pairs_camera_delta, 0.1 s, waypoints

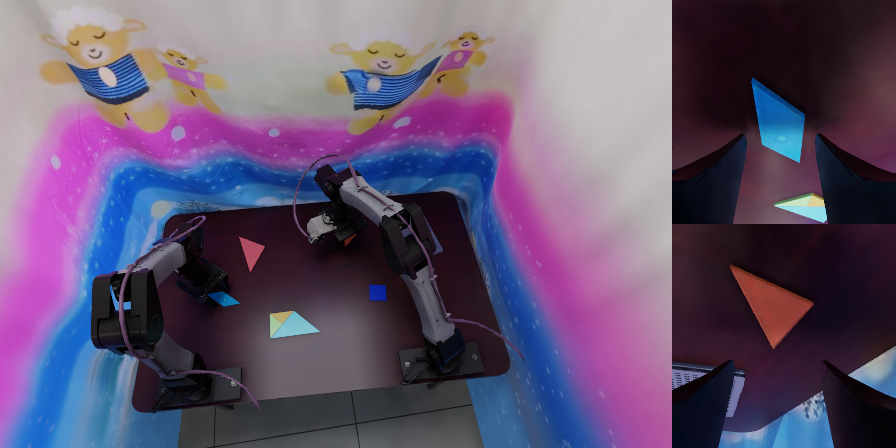R 51 0 1112, 3 49 87, -57 -71 42, 65. L -341 205 1032, 3 53 85, 55 -72 43, 51. Camera 1000, -2 -53 -85

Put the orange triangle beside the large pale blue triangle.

R: position x=-9 y=+18 z=+25 rotation rx=-2.6 ry=-7.3 rz=-12.1 grip=+1 | L: position x=+1 y=+1 z=+0 rotation rx=-0.4 ry=+0.0 rz=+0.2 grip=-1
